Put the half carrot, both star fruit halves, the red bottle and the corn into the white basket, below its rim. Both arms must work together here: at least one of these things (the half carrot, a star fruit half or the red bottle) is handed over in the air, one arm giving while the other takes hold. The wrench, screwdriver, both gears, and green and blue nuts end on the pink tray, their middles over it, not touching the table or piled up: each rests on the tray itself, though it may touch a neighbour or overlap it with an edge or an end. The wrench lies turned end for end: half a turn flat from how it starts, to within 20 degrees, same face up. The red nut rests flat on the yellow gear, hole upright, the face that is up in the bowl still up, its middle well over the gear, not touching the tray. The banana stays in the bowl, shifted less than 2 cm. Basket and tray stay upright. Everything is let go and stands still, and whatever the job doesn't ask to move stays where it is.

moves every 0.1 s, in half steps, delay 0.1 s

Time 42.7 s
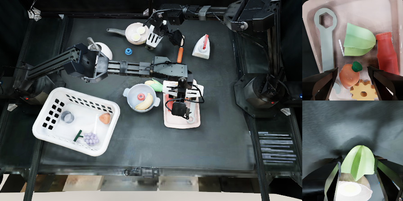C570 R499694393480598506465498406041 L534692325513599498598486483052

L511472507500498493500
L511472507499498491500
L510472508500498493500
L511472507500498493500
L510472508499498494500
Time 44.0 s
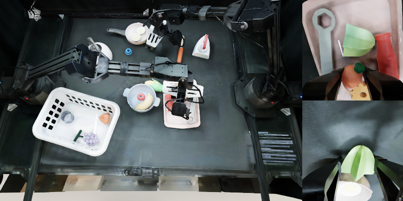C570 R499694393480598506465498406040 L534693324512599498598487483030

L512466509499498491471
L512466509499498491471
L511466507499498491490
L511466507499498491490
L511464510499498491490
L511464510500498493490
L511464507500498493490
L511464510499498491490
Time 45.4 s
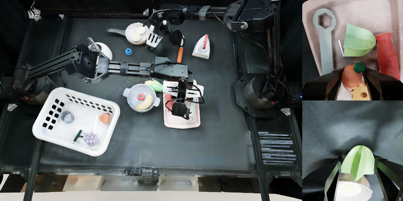C570 R499694393480598506465498406040 L534693324513599498598487483029

L511464510499498491490
L511464507500498493490
L511464507499498491490
R503476498 L506432510500498493490
R510452497 L502400511500500493490
R508444498504486500490 L492376507499502494490
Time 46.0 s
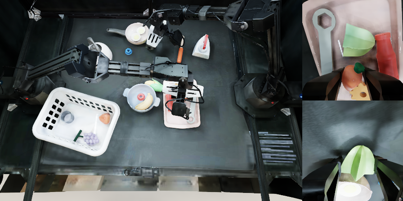C570 R500693392481598505465498406040 L533692324511599498598488482029

R501446502508476502490 L486364499498506492490
R499458503509472504490 L484360496497506490490
R499464503509472504490 L465378492497506488490
R501468502509474504490 L445400486498506489490
R504476500508474502490 L434412478497506490490
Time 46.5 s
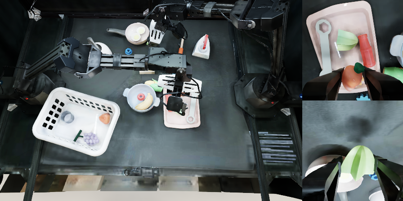C570 R500686392480598506482502402040 L526678324507600496597492479029

R504482500505482501490 L456430480497504490490
R507480496507480500490 L454436481498504492490
R509476495508476502490 L442440481498504492490
R509474492510472501490 L431436478498506492490
R506480494508480502490 L452442482498504492490
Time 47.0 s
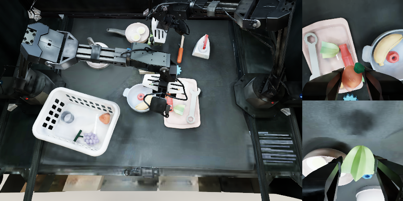C570 R502683391478597507500507400040 L513671319506600495597493476029

R508480490508480502490 L450446483498504492490
R512476488508476502490 L440448482499504494490
R513472487510472501490 L430444476496506493490
R511478491507482500490 L451452480498504492490
R512478488507480500490 L450454483498504492490
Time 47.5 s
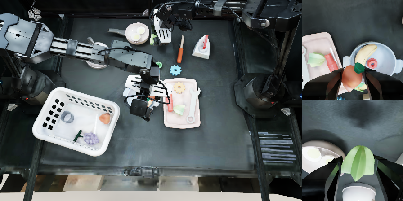C570 R504680389476597508516512402040 L499667315504600494596494472029

R514474485510476501490 L440454482497506495490
R517470481510472501490 L429452477497506495490
R512476486507480500490 L449458481497504495490
R514478485507480500490 L449460481497504495490
R519478482509476499490 L438462481495504496490
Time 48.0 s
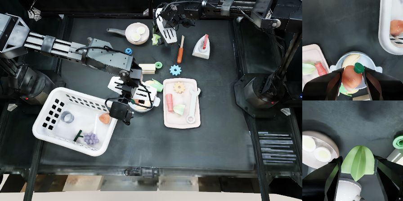C570 R506676385475596509532517407040 L486663311503600493595495468029

R521474481512474500490 L427458478495504496490
R514480485509482499490 L448464482497502495490
R513482487507480500490 L446468483498502497490
R513484487509476499490 L438468481496504498490
R515480486512472500490 L425464475496504498490
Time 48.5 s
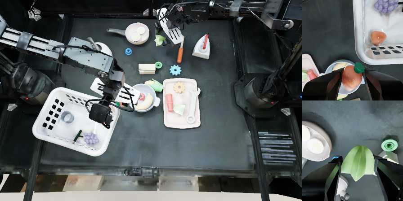C570 R510672382473596510547522414040 L473659307501600492594496465029

R510486489509480499490 L448470482
R512486488509480499490 L445472481496502498490
R515486486509476499490 L436472482497504499490
R515480486512472500490 L424470477497504499490
R510486489509480499490 L447474480
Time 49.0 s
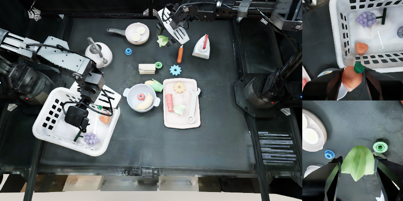C570 R512669379471595512561527426040 L459655303499600491592497462029

R512488488509480499490 L447476480496504498490
R513488487511476498490 L438476481495504499490
R514484485511472498490 L424474477496504500490
R510488489509480499490 L445480481
R510488489509482499490 L445480481497504499490
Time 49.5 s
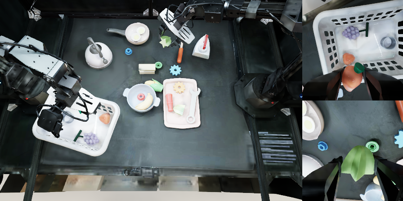C570 R515666376470594513572532439040 L445651298497599489591498458029

R515488489511478498490 L438480481496504500490
R516484484512472497490 L425476475496506500490
R511490491508480498490 L445482481
R510490489509480499490 L445492481496504500490
R513490487511476498490 L438502481495504503490
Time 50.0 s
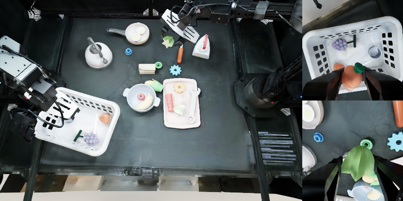C570 R517663374468594514581535453040 L432648294495599488589499455029

R516486484512472497490 L423506476495506503490
R516484484514470496490 L439532480495508503490
R517486485514470496490 L459556485495508503490
R516486484514470496490 L472572488495506503490
R511492491510482497490 L484548493
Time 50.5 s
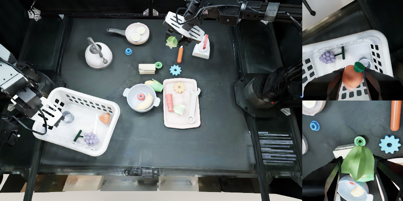C570 R520659370466593516589537474040 L419655290491599486587501450027

R511492491510482497490 L493550495496504500490
R513492487511476496490 L501564497496504500490
R516490484514472496490 L501580497495504503490
R510494489510482497490 L503556498
R513490487511476496490 L504556500498500501490
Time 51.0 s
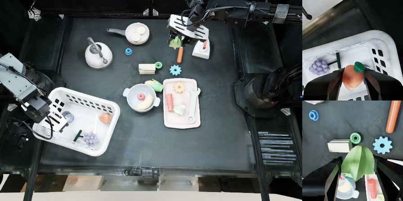C570 R523656367464592517592537491040 L417668289489598484584501446027

R518486483516466495490 L505566501
R522480478520460495490 L505572501
R523480475520458495490 L505570501
R524480477521458492490 L503554501
R524482477521460492490 L503542501
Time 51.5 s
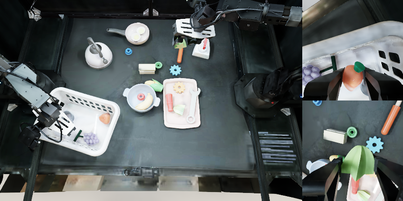C570 R527651363462590519592535521040 L417682289488598485584501446027

R524482477521460492490 L503524501
R523484475521460492490 L503510501
R524484477523460491490
R523484475523460491490
R521484476523460491490
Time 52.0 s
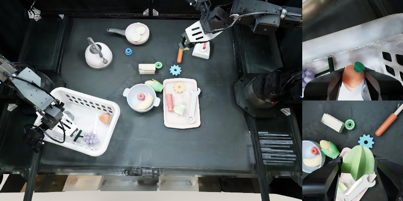C570 R532646358459589521581525553040 L417686289488598485584502446027

R521484476523460491490
R523486475523460491490
R520488479521464492490
R512496486515474494490
R512502488517474493490
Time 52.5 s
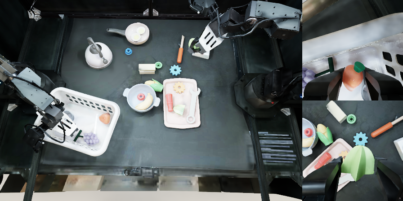C570 R537640352455586523562512577040 L418687290489598484584501446027

R512506488518472492490
R508508490517476493490
R504514495509486495490
R501522497504494495490
R499524498502496496490
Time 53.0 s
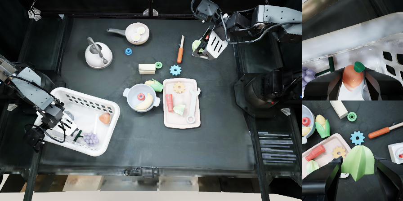C570 R539640350454585525550502587040 L418687290489598484584501446027

R501524497502496496490
R499522498
R498516501
R496510500
R497508502
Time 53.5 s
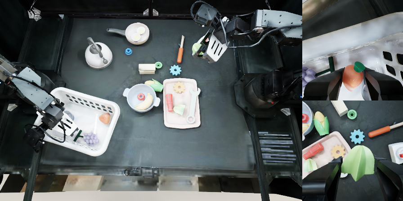C570 R540642350454585525549501587040 L418686290489598484584501446027

R497508502
R496510500
R496510500
R496510500
R497510502
R497510502
R497510502
R497510502
R497510502
R497508502
R497508502
R498510501
R498510501
R497508502
R497508502
R497508502
R497508502
R497508502
R498506501
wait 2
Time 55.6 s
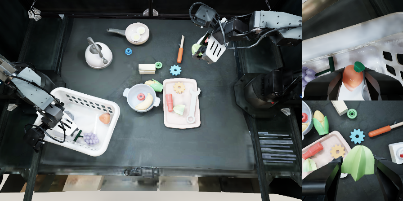C570 R540643350455586525548500588040 L418686290489598484584501446027

hold
L500500500498502501514
L500500500498500501512
L500500500498498501510
hold
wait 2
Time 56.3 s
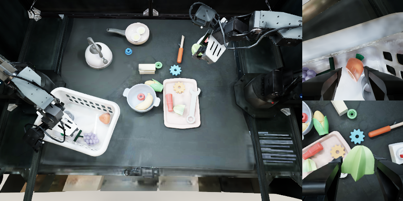C570 R540643350455586525548500588040 L418686289489598483584500446037

L499472503
L499442503
L503442498
L510436497501496490500
L511428498503492485500
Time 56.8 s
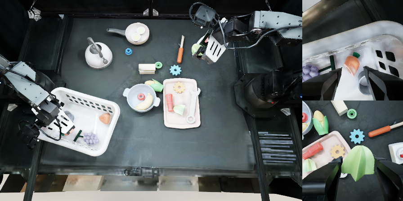C570 R540643350455586525548500588040 L417679290488598484584501446037

R481492495500492504490 L528426509503488477525
R464484491501486509490 L543432519504488475525
R459480489500484512490 L549442524504486475514
R453472488502484515490 L556448532503486477500
R451468487502482515490 L562450535501486478500
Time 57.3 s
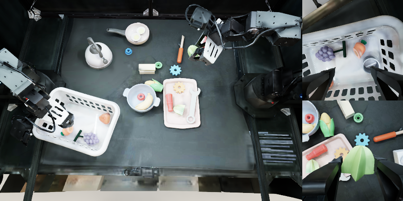C570 R535643348450584521542502591040 L423666294505599486588489454062

R448466486501482518490 L565450540501486478500
R459472489501486513490 L552460530502490483500
R459470489502488515490 L552460530501490481500
R456466489503486517490 L559454533500488479500
R451464487502482520490 L567450539499486475500
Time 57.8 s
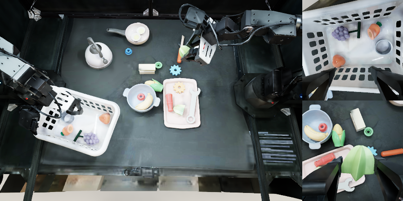C570 R527640346442580516531503595040 L434659302519598488590478462062

R461468488502486515490 L552460530500488479500
R459468489502488515490 L554458529500488479500
R456466489503486517490 L560452532499488475500
R451464487504484519490 L568448541498486473500
R462466490502490515490 L553458531500490479500
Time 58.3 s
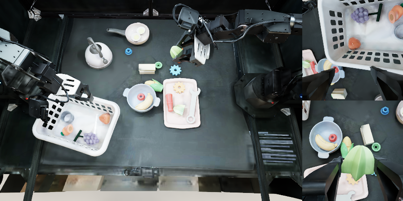C570 R519637343433574510519504598040 L445651310534593490589464470062

R459466489503490517490 L555456530499490478500
R452466486504486519490 L560452532497488476500
R446462483505484520490 L568446541495486473500
R458466488503488517490 L554456533497488479500
R461470488503490517490 L554458533497488479500
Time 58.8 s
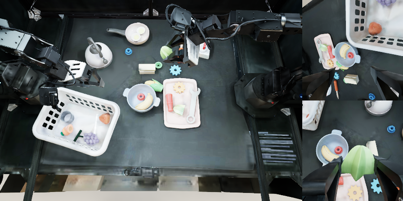C570 R510634341426567506510502600040 L456643318550587492584450478062

R457474490503490517490 L560454532496490477500
R452474489504488519490 L568448541496488474500
R463474492503492517490 L555458530495490480500
R466478494501496513490 L556456532495490480500
R466482494499498510490 L561452536495490475500
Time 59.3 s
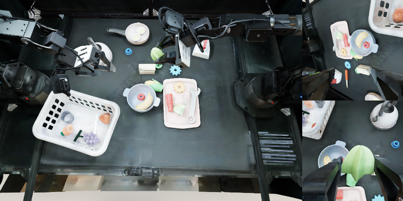C570 R502634339421561502502500600040 L466636326562578495577438485062

R464486493500498507490 L569446543493486472500
R472482496500500507490 L554456533494488478500
R484478496501500506490 L555456530494490478500
R491476496501500506490 L557456529494492478500
R494474497500500507490 L556458532494492478500
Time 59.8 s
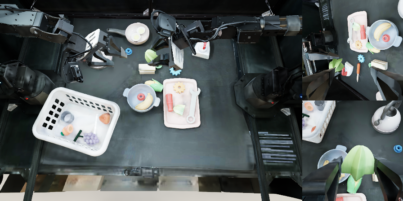C570 R498636339421561502502500600040 L477629333573568497568427493062

R494474497500500507490 L548462527495492480500
R495474499500500507490 L539466519494494482500
R495474499500500507490 L535476512496496489500
R495474499500500507490 L533484509497496490500
R495474499 L530488508498498492500
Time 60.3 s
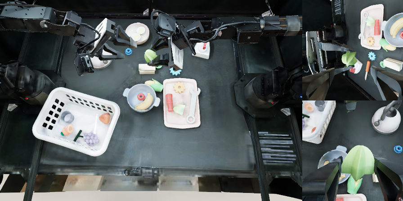C570 R497636339420561502502500600040 L485625338579561498561421497062

R495476499 L528488504499498494500
R495476499 L525488506499498494500
R495476499 L525488504499498494500
R496474498 L526488505499498494500
R496474498 L521486504499498494500
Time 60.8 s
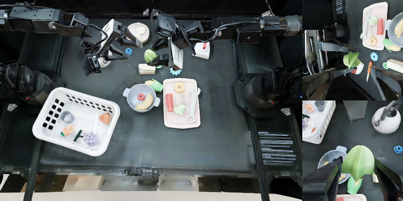C570 R497636339420560502502500600040 L489627338580560498560420498062

R496474498 L514482504499498494500
R496474498 L511482503
R496474498 L508480502
R496478498 L509480504
R499484498 L508482502
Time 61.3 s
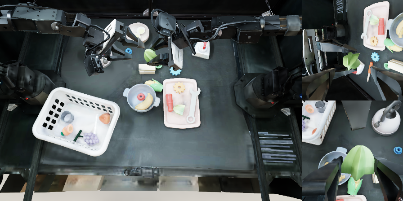C570 R497635339420560501502501600040 L490627338580560498559420498062

R500490500 L508482502
R500492500 L508484502
R498492501 L508484502
R498492501 L508484502
R498494501 L508484502
L508484502
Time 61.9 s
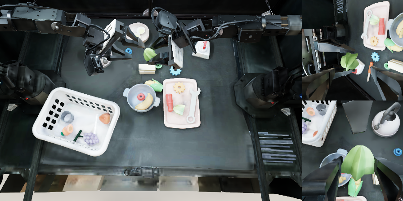C570 R497633338419559501502501600040 L490627339581559498559419498062

L508486502
L505490501
L502496499
hold
hold
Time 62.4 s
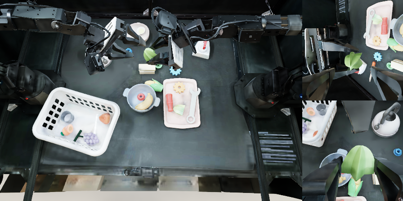C570 R497633338419559501502501600040 L491625339581558498558419498062

hold
hold
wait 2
L518510503
L531522505
L533524504
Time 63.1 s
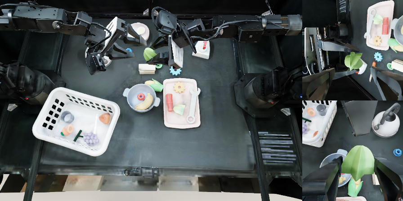C570 R497633338419558501502501600040 L493626339582558499558418499062

L530520503
L527518503
L524516502
L521512500
L515508498
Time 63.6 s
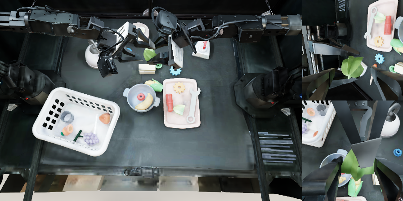C570 R497633338419558501502501600040 L498631340581558499558419500062

L513506499
L514506496
L514508496
L514508496
L509504495
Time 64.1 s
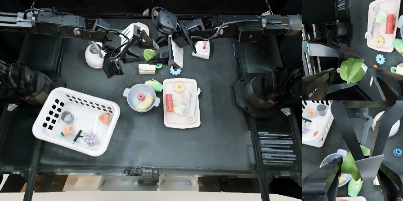C570 R497633338419558501502501600040 L501633340581558499558419500062

L506500494
L503496494500502500460
L501496495500502500460
L500500493500502500460
L501498495502502499463
